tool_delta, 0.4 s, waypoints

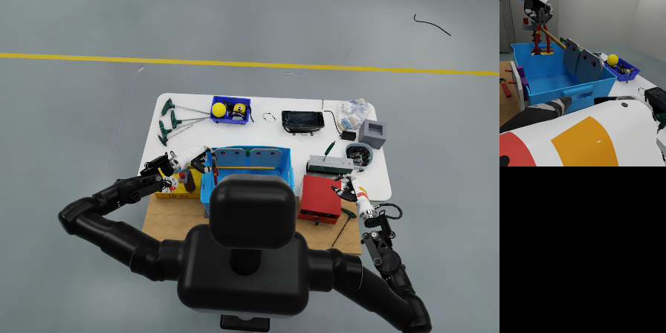R 331 1013 513, -86 12 50, 49 -12 87, 24, tips -40 128 184, -44 175 203, -47 126 145, -65 132 133, -87 137 128. L -117 995 585, 88 48 -7, 13 -8 99, 26, tips 36 107 197, 39 169 208, 41 119 149, 61 124 139, 84 127 136. Camera 1284, 1 87 50, 100 -2 0

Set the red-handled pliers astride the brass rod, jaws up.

R470481464500478496507t500500500i500500500l500500500 L500500498501499501523t500495500i500505500
